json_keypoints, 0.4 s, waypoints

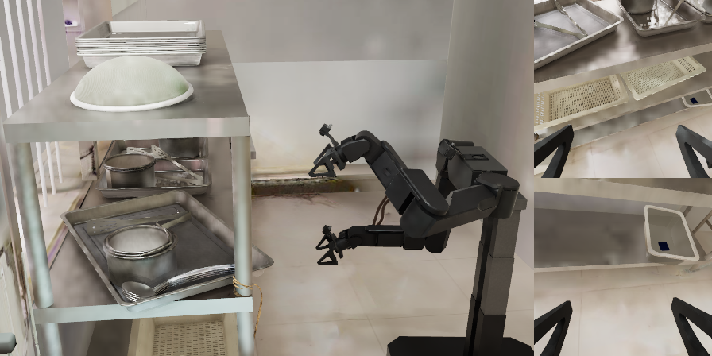R 601 -280 -389, 83 -9 -55, 0 -99 15, 100. L 662 180 146, 83 -17 -53, -20 -98 0, 100. Base. Camera 785 1900 740, 1 -94 -34, -100 -1 0
{"right": {"points": [501.3, -269.7, -323.2, 601.0, -221.3, -398.6, 600.6, -339.5, -380.2]}, "left": {"points": [562.6, 200.6, 209.9, 650.3, 121.7, 146.1, 673.8, 238.9, 145.5]}, "base": [0.0, 0.0, 0.000]}

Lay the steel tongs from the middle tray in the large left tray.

{"right": {"points": [501.3, -269.7, -323.2, 601.0, -221.4, -398.6, 600.6, -339.4, -380.2]}, "left": {"points": [562.7, 200.7, 209.8, 650.3, 121.9, 146.0, 673.8, 238.8, 145.4]}, "base": [19.5, 4.2, -0.020]}
